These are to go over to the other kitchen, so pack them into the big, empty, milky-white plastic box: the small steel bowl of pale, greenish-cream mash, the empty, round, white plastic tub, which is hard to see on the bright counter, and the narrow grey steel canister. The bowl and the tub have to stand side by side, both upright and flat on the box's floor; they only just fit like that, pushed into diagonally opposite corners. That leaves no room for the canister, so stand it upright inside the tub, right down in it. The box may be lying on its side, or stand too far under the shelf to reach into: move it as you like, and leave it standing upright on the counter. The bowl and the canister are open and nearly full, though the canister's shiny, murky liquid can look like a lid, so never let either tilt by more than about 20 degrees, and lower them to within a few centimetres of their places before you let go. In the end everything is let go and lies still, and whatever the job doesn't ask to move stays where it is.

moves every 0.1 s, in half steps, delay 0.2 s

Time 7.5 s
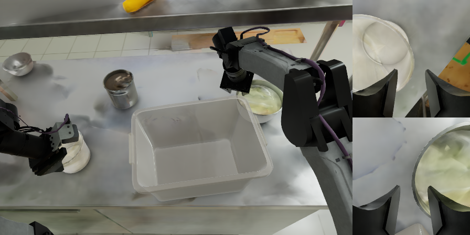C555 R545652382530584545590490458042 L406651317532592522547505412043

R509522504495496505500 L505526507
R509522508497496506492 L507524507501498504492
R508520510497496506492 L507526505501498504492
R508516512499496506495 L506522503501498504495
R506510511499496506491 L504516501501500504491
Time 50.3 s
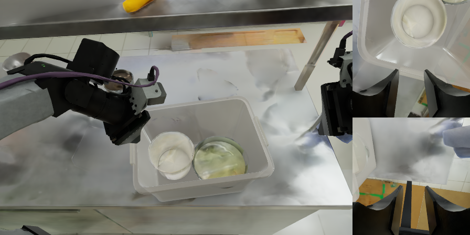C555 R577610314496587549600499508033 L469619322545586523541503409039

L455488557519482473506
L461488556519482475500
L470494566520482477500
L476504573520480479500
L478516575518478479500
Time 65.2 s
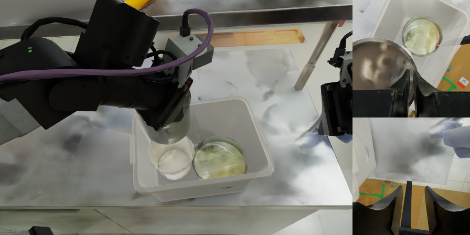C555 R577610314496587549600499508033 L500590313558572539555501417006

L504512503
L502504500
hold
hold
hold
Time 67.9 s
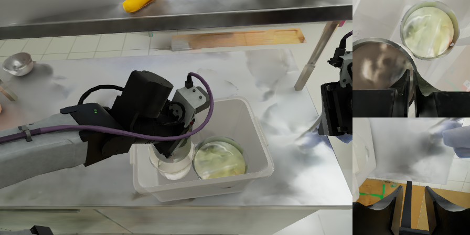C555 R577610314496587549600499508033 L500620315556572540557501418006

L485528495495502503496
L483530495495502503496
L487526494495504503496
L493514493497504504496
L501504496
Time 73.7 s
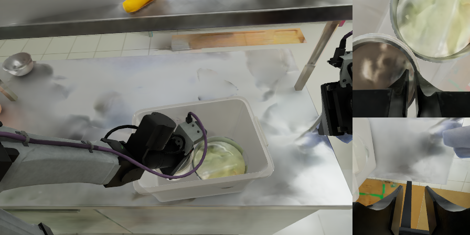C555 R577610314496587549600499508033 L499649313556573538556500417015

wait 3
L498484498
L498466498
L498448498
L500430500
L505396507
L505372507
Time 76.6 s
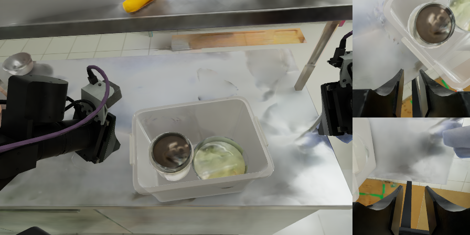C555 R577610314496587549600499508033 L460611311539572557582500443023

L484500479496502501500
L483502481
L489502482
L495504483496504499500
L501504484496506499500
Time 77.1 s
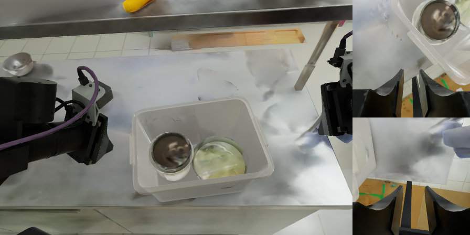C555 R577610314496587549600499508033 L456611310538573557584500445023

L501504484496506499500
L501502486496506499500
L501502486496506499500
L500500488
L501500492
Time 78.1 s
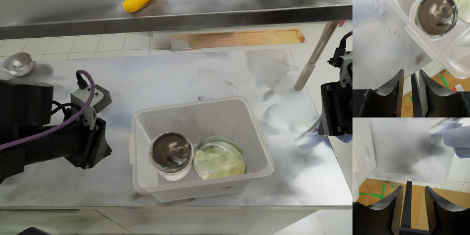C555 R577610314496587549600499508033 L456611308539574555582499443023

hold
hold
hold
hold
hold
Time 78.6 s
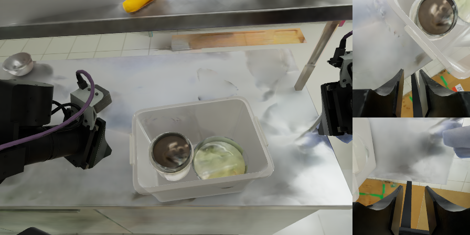C555 R577610314496587549600499508033 L456611308539574555582499443023

hold
hold
hold
hold
hold
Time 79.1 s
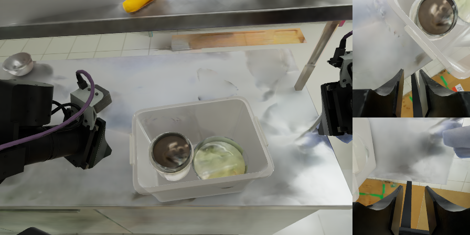C555 R577610314496587549600499508033 L456611308539574555582499443023

done
